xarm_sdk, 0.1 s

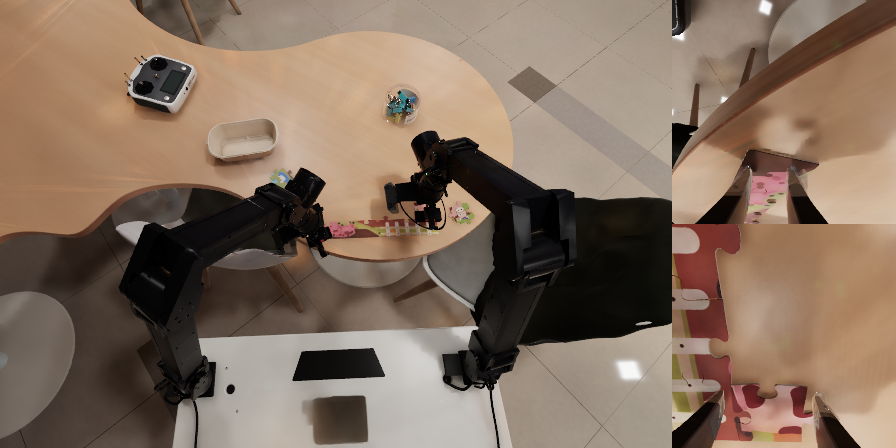R 377 -228 16, 0 1 -100, 100 -3 0, 56. L 327 22 15, 11 -33 -94, 95 33 0, 23. Camera 11 -4 805, 39 -1 -92, -4 -100 -1
right.set_servo_cartesian([377.0, -227.6, 16.5, 179.9, -0.4, 88.5])
right.set_gripper_position(540)
left.set_servo_cartesian([326.9, 22.2, 15.3, -179.7, 20.0, 109.1])
left.set_gripper_position(220)

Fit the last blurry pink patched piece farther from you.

right.set_servo_cartesian([377.1, -227.6, 16.6, 180.0, -0.5, 88.6])
right.set_gripper_position(544)
left.set_servo_cartesian([326.8, 22.2, 15.3, -179.7, 20.1, 109.1])
left.set_gripper_position(216)
